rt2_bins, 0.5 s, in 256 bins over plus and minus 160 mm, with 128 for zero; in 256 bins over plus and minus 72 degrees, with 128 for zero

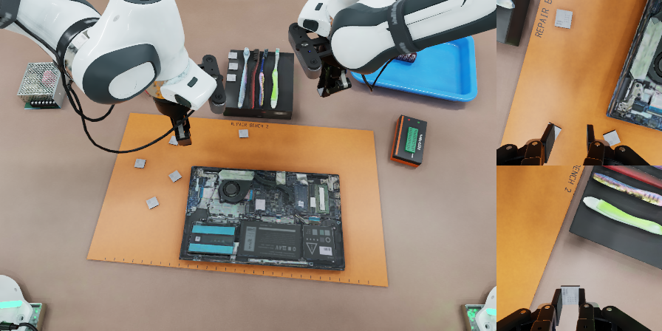R 497 -168 96, 2 0 -100, 94 34 2, 22. L 372 160 80, -3 1 -100, -97 -25 2, 39. Camera -8 8 709, 43 1 -90, 2 -100 0

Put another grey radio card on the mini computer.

0 211 163 114 128 129 99 255 46 169 96 128 127 146 139
